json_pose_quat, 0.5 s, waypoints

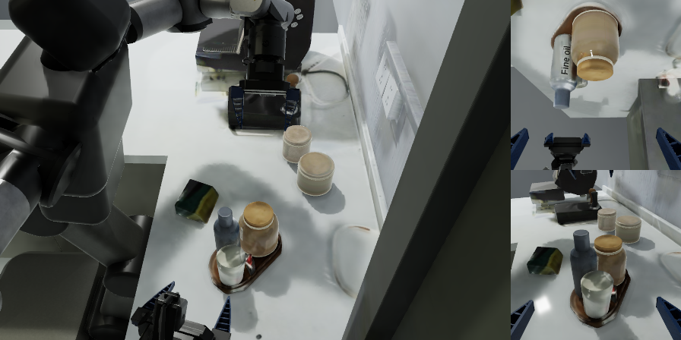R 266 -324 211, 25 93 -26, 97 -26 0, 100. L 378 94 254, -4 -70 -71, 100 -6 0, 100. Camera 373 -691 912, -1 70 -72, 100 2 0
{"right": {"position": [0.266, -0.324, 0.211], "rotation": [0.371, -0.630, -0.482, -0.483], "gripper": 0.100}, "left": {"position": [0.378, 0.094, 0.254], "rotation": [0.261, 0.673, 0.634, -0.277], "gripper": 0.100}}

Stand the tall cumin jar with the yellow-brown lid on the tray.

{"done": true}
